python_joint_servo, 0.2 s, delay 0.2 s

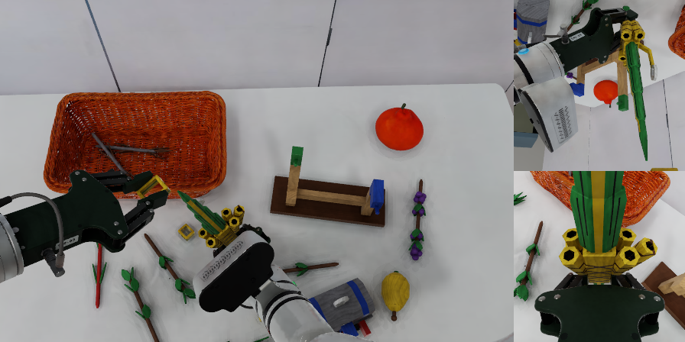R joints 42 113 15 85 159 57 -106, 388 31 80, 71 36 -60, 60 -76 25, 24. L joints -1 -59 -66 -126 83 -17 213, 342 103 321, 56 -72 -41, 79 62 0, 22. Camera 110 -6 764, 50 -1 -87, -2 -100 0
right.servo_j([0.731, 1.980, 0.254, 1.492, 2.771, 0.987, -1.857])
right.gripper.move(0.024)
left.servo_j([-0.021, -1.035, -1.148, -2.193, 1.444, -0.305, 3.709])
left.gripper.move(0.022)

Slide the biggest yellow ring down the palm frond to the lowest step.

right.gripper.move(0.000)
left.servo_j([-0.098, -1.064, -1.093, -2.194, 1.672, -0.288, 3.487])
left.gripper.move(0.000)
